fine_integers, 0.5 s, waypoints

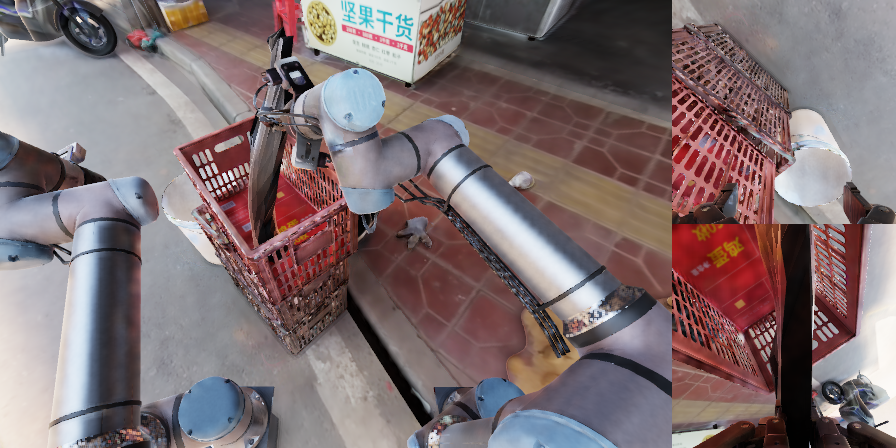R 469 157 750, 67 48 -56, -25 86 44, 19. L 374 513 609, 49 -3 -87, 4 100 -1, 87. Camera -112 32 1137, 63 2 -78, 1 -100 -2
46852,15716,74982,-642,22504,6653,1898,37366,51305,60892,446,26302,-273,8737

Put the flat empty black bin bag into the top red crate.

47401,16125,68652,-576,23246,6547,0,37367,51306,60897,446,26302,-273,8739
